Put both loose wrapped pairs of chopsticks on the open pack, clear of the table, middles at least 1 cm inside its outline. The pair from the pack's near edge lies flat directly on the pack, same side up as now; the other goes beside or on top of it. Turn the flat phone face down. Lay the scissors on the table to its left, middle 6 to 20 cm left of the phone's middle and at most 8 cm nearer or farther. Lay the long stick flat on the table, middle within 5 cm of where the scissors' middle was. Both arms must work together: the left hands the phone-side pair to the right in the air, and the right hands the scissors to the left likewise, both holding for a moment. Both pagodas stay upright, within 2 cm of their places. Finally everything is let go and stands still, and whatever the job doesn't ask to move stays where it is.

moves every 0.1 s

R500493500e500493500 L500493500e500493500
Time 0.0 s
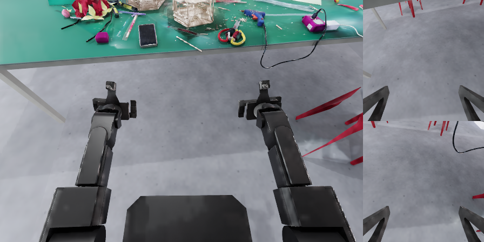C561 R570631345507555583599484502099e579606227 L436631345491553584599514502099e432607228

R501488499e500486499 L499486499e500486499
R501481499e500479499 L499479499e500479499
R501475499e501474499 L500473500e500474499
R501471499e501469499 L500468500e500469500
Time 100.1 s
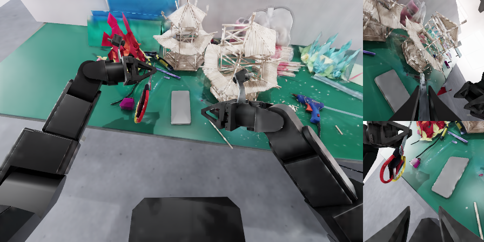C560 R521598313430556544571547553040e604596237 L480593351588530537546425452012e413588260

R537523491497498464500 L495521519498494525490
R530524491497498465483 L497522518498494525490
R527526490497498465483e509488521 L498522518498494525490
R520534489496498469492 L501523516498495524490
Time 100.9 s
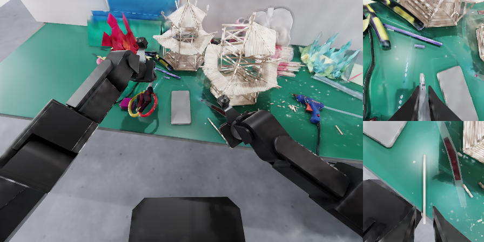C560 R538624310487591539584489553023e610589248 L475616365532583545594479473012e420581276

R501533506498500497500 L507533512495494522490
R501519504 L505524510496495517490
R500509499 L505518506496497511490
R496502498 L501510503498499506490
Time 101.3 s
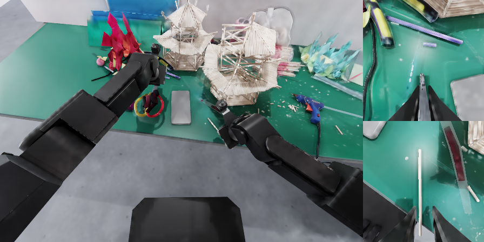C560 R540630312490592538585487552023e609589249 L477625368511590543598498480012e428579283

R495501498 L499505501
R495501498
R496501498
R497500499
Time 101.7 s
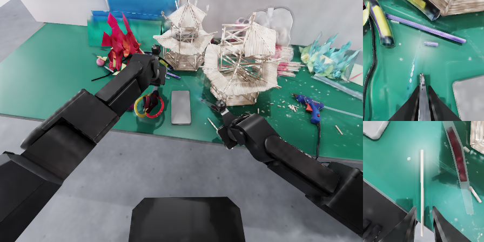C560 R539630312490592538584488552023e609589249 L476626368510590542598499480012e429579284

hold
hold
hold
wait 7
R500505499 L500507501
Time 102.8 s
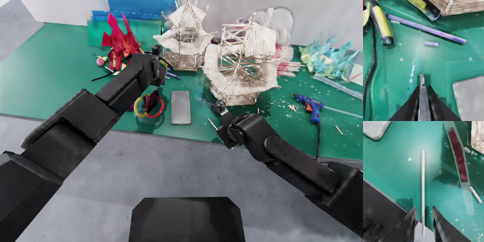C560 R539630312489592538584488552023e609590249 L476626369509590542598499480012e429579284

R500510498499500501500 L500515501501500500490
R501514497 L500519500
R502516496 L499521497
R501516495 L499521496
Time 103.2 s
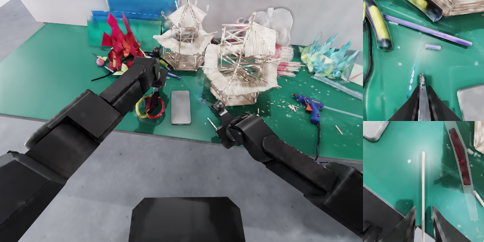C560 R538633313488591539584489553023e608590249 L477629371509589544598500480012e431579284

R501517494 L499521495
R502513493 L499516494
R503509493 L500512493
R502507494 L500507495
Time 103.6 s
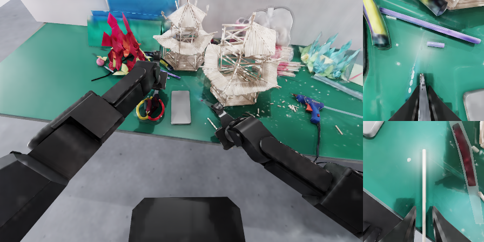C560 R538635313488592538584489553023e608590249 L476633370509589544598500480012e431580284

R502507494 L501506495
R502506494 L501506495
R501505495 L501506495
R501502498 L501505496
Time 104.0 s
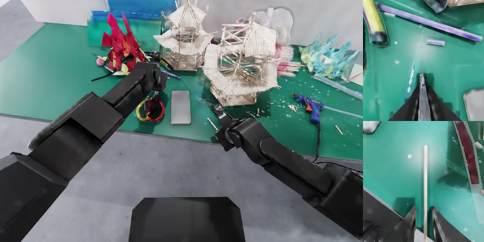C560 R538636312488592538584489553023e608591248 L476634370509590543598500480012e431580284

R501502498 L500502498
R501502498500500500477 L500500500500500500523
R501502497500500500477 L500500500500500500522
R503502499499500499490 L500500500500500500518
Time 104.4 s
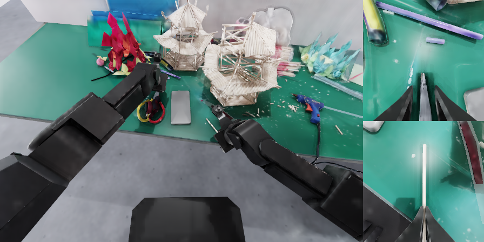C560 R537636311487592538584490553003e608591248 L476635369509590543598500480032e431580284

R503501500e502497504
R503501501
R502501501
R503501501
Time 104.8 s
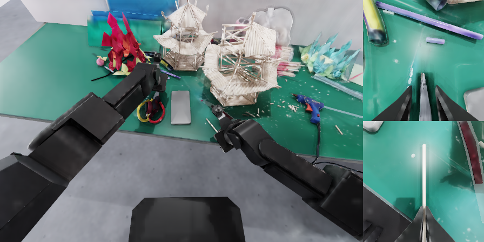C560 R537636311488592538584490553003e608591248 L476635369509590543598500480033e431580284

R503501501
R502501501
R502501501
R502501500
R502501500
R502501501
R502501501
R502501500
R502501500
R502501501
R502501501
R502501501
R502501500
R503491499 L499490497
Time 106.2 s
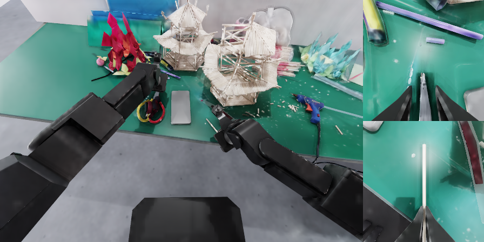C560 R538636311488592537584490553003e609589249 L476635369508590542598500481033e431580283

R504481498 L498479494
R518466502502495501497 L495460486
R527453507504488503497 L488448478
R549453515507486502497 L479448470504501500500
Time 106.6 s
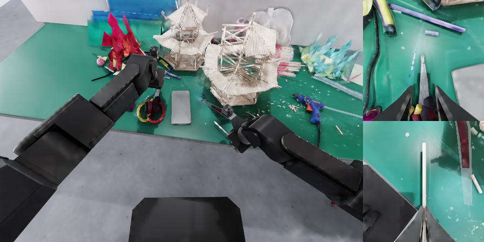C560 R548630308485594530577492563003e619580248 L474621361508591540598499481033e424580280

R557460517507484503497 L479450466504501499500
R563476508505485500497 L483461472503501499500
R564484508505486500497 L487469482504501500500
R563495510503486500497 L493482491
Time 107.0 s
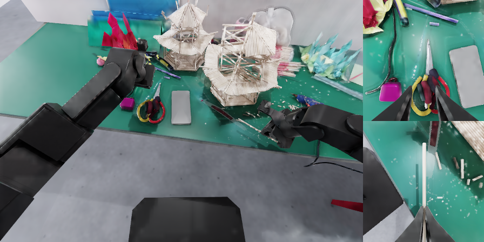C560 R573624309475593528558492581003e638557243 L469609352509590542598499479033e414579275

R565500515503486499497 L495492496e488491500
R558504520503488499497 L494498499e489489503
R552507521503490498497 L494498500
R531510516502494500497 L497492504
